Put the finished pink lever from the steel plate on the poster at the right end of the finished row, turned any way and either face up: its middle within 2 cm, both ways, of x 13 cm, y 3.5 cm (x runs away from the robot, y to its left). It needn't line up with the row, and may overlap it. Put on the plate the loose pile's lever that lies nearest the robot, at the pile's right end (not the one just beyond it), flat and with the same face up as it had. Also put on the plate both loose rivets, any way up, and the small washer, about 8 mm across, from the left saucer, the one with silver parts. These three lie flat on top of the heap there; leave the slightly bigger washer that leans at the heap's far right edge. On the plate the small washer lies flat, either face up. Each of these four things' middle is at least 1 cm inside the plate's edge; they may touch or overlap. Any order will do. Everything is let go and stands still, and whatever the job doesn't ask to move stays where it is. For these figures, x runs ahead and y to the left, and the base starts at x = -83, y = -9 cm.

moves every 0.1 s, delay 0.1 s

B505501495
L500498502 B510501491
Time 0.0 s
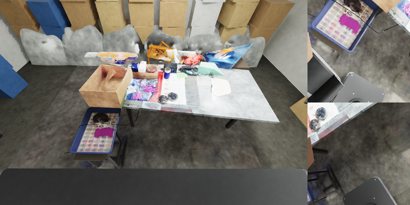C551 R628579307502583556578534447075 L367581307498584554581470551076 E500550

L500498502 B515502489
B518503487
B519503486
B519503485
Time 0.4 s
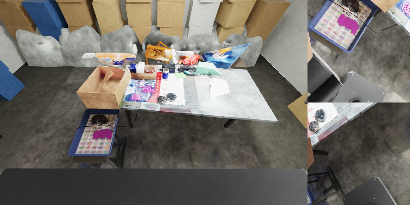C551 R625582307502583556578534448075 L363584306498585553581470551076 E500550

B519503485
B519503485
B519504485
B519504485
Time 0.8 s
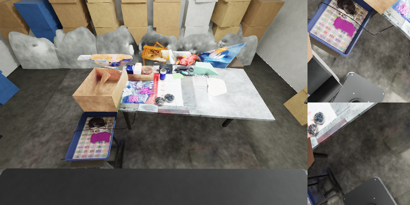C551 R628578310502583556578534448075 L367580309498584554581470551076 E500550

B519504485
B519503485
B519503485
B519503486
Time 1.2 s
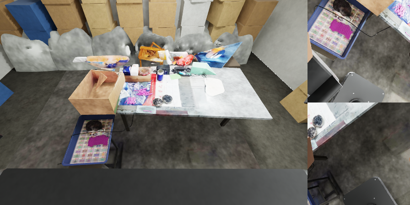C551 R624578305502583556578534447075 L362580306498584554581470550076 E500550

B519503486
B519503486
B519504485
B519504485
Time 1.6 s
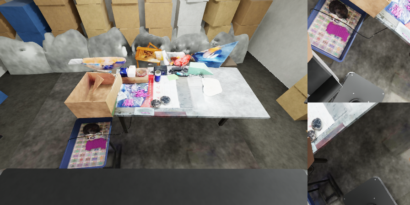C551 R628578307502583556578534448075 L366581306498584554581470551076 E500550

B519504485
B519503485
B519503485
B519503485
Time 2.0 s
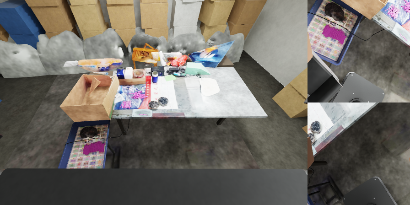C551 R629581304502583556578534448075 L367583303498584554581470551076 E500550

B519503485
B519503485
B519503485
B519503485
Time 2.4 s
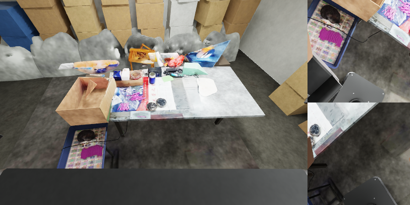C550 R630579312502583556578534447075 L368581312498584554581470550076 E500550

B519503485
B519503485
B519503486
B519502486
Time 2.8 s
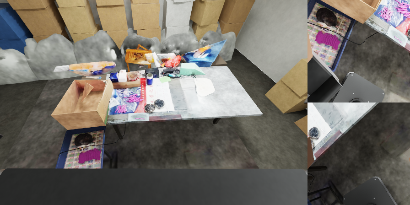C551 R628578308502583556578534447075 L366581309498584554581470550076 E500550

B520502486
B520502485
B520502485
B520501485
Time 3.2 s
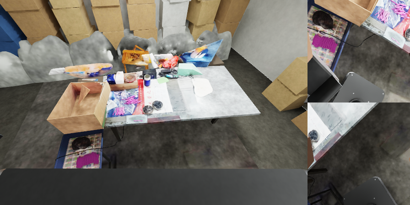C551 R627576314502583556578534448075 L365578312498584554580470551076 E500550

B519501485
B519501485
B519501485
B519502485
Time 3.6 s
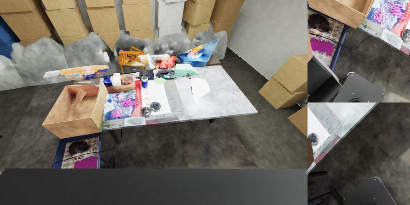C551 R628580308502583556578534448075 L366582307498584554581470551076 E500550

B519502485
B520502486
B520501486
B520501485
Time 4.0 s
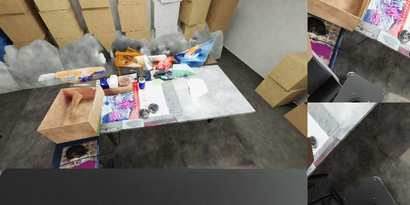C551 R626584308502583556578534447075 L364586308498584554581470551076 E500550

B520501485
B519501485
B519501485
B519502485
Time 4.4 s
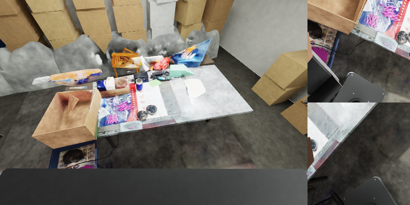C551 R629578310502583556578534448075 L368581309498584554581470551076 E500550

B519502485
B519502485
B520501486
B520501486
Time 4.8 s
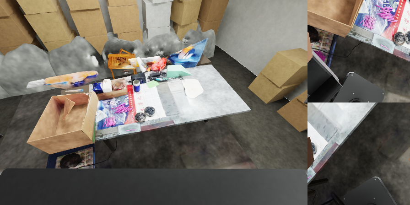C551 R627577306502583556578534447075 L365579306498584554581470551076 E500550

B520501485
B520502485
B519502485
B519502485
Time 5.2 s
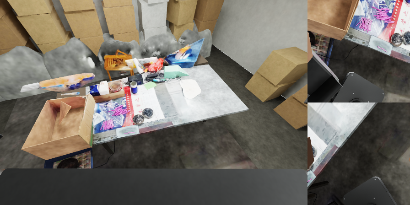C551 R628578308502583556577534447075 L366580311499584554581470550076 E500550

B519501485
B519501485
B520501486
B520502486
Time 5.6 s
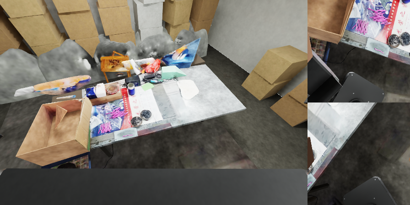C552 R626579310501583556578534448075 L364581307498584554580470551076 E500550

B520502485
B520502485
B519502485
B519502485
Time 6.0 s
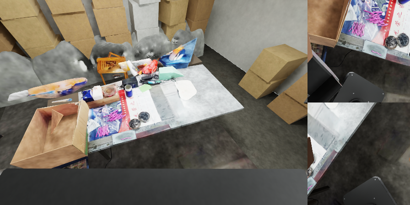C551 R628578308501583556578534448075 L366580306498584554580470551076 E500550

B519502485
B519501485
B520501485
B520501486
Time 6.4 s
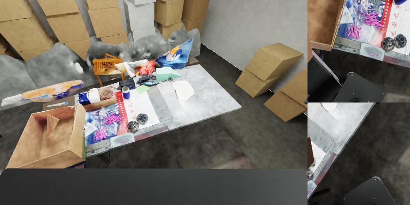C551 R629584311502583556578534447075 L368586312498584554581470550076 E500550

B520502486
B520502485
B519502485
B519502485
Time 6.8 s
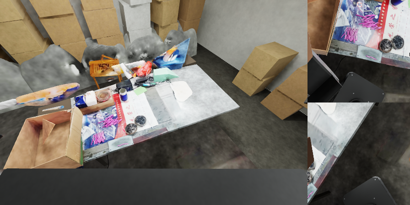C551 R628583313501583556578534448075 L366585310497584554580470552076 E500550

B519502485
B520502485
B520502486
B520502485
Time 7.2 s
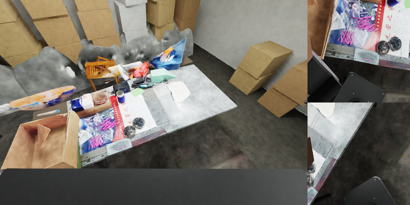C551 R628580310501583556578534448075 L367583308497584554580470551076 E500550

B520501485
B519501485
B519501485
B519502485
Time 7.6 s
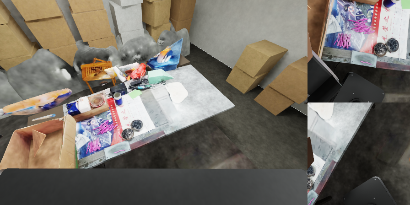C552 R629580308502583556578534447075 L368582309498584554581470550076 E500550

B520502485
B520502485
B520502485
B520502486
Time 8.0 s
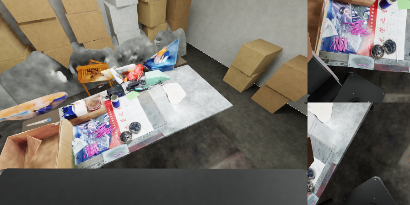C551 R629580308502583556578534447075 L367582309498584554581470550076 E500550

B519502486
B519502486
B519502485
B520502485
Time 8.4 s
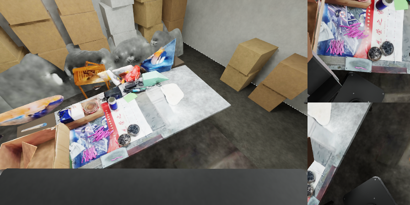C551 R632578310501583556578534448075 L370580308498584554580470551076 E500550

B520502485
B520502485
B520502485
B519502485
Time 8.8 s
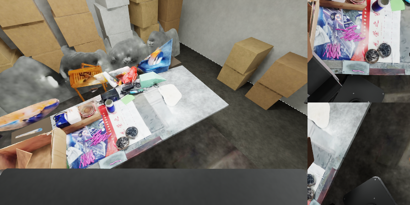C552 R623580306502583556578534447075 L361582307498584554581470550076 E500550

B519502485
B519502485
B520502485
B520502485
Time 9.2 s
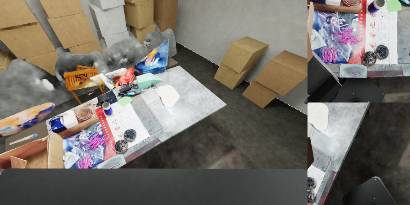C551 R629580309502583556578534447075 L367582310498584554581470551076 E500550

B520502485
B520502485
B519502486
B519502486
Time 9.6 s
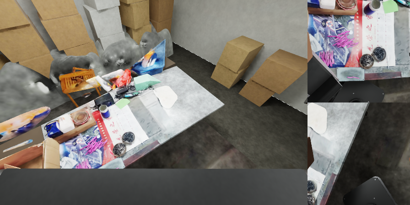C551 R629580310501583556578534448075 L367582307497584554580470551076 E500550

B519502485
B520502485
B520502485
B520502485
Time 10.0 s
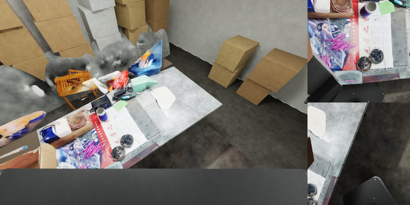C551 R628580307502583556578534447075 L366582309498584554581470550076 E500550

B520502485
B520502485
B519502485
B519502485
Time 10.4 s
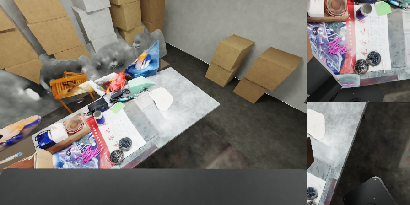C551 R627578307502583556577534447075 L365580310499584554581470550076 E500550

B519502486
B520502486
B520502486
B515502489
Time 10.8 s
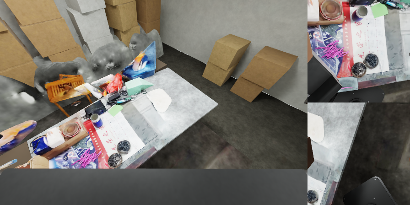C551 R628579309502583556578534448075 L367581307498584554581470551076 E500550

B510501493
B505501496
hold
hold
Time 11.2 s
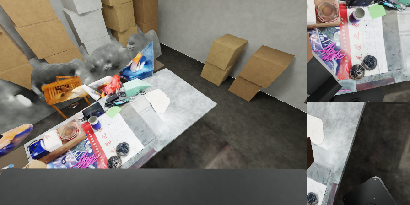C551 R627580310501583556578534448075 L366582307497584554580470552076 E500550

hold
L499500500
L495498501500497500500
L489496503500494500500
L483495503499491501500
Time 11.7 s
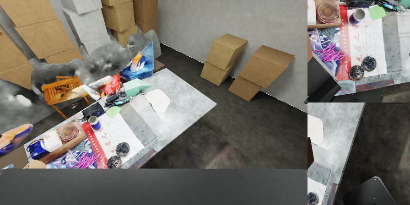C551 R627580310501583556578534448075 L364582308495584554578470555076 E500550

L479492505499488501500
L475490506499487502500
L471488507500485503500
L468486509500483504500
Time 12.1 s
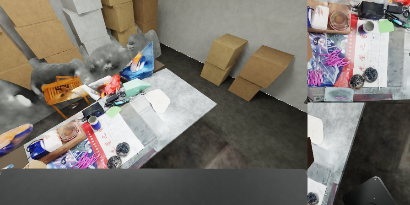C551 R627580310501583556578534448075 L355578310484584552567471568076 E500550

L466483511501482505500
L464480514501481506500
L465478518502481506500
L466477521503482507500
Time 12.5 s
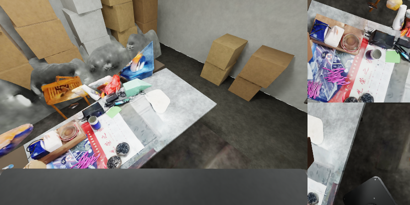C551 R627580310501583556578534448075 L338568317462580546544472585076 E500550

L469476527504483509500
L472478533505485510500
L477481539506487510500
L482486544506488510500
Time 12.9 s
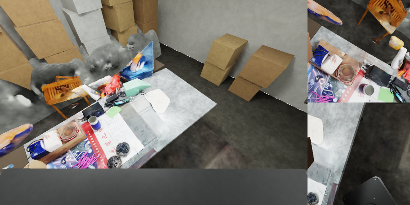C551 R627580310501583556578534448075 L326558332442570542526467591076 E500550

L489493550506491509500
L496503556506494509500
L502516560506496508500
L509530561505499506500
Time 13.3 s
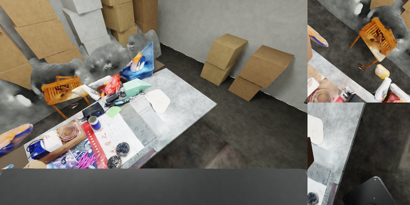C551 R627580310501583556578534448075 L324559357429557542519459589076 E500550

L516546560504501504500
L522563556503503501500
L527580549502504498500
L531594538501504496500
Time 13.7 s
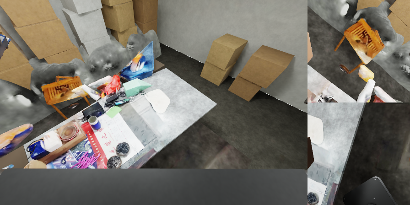C551 R627580310501583556578534448075 L331581379430553547522453585076 E500550

L535608525499505493500
L538620509497505490500
L540627491495503489500
L543630474494502487500
